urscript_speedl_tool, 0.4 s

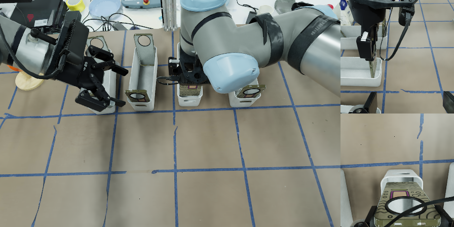R 44 494 348, -1 99 14, -100 -1 2, 78. L -131 391 249, 71 71 1, 3 0 -100, 88. Camera 693, -4 91 42, 100 5 0

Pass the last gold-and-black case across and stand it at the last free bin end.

speedl(in_tool([0.008, 0.001, 0.058, 0.00, 0.00, 0.00]), a=5) # right
rq_move(143) # right
speedl(in_tool([0.000, 0.000, 0.000, 0.00, 0.00, 0.00]), a=5) # left
rq_move(0) # left
